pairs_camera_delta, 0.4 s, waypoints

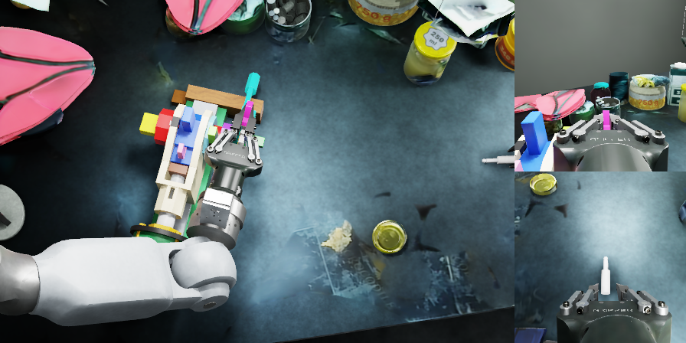R 465 -24 1338, -50 27 82, -2 -95 31, 28. L -14 -102 1204, 22 -83 51, 97 25 -2, 10. Camera 1278, 0 -31 -95

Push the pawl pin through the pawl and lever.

R: position x=+1 y=+1 z=+0 rotation rx=-0.3 ry=+0.0 rz=-0.3 grip=-28 | L: position x=+0 y=+0 z=+0 rotation rx=-0.1 ry=-0.1 rz=-0.1 grip=-10
